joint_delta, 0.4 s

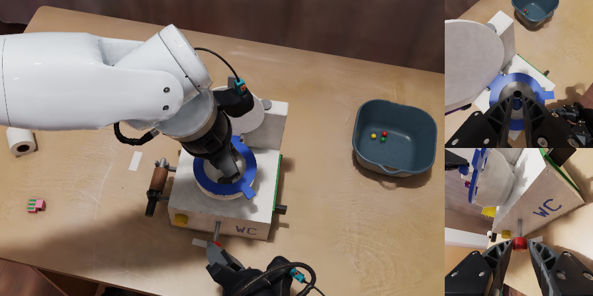R joints -101 -49 48 -117 88 0 -14, 331 15 58, 66 64 -40, 3 -55 -83, 23. L joints -6 -54 15 -102 -122 53 30, 443 25 177, 23 -25 -94, -72 -69 1, 15. Camera 93 -59 809, 49 12 -86, 24 -97 0

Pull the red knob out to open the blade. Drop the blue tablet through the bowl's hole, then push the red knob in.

R500500500500500500500488 L510496504503516492494485
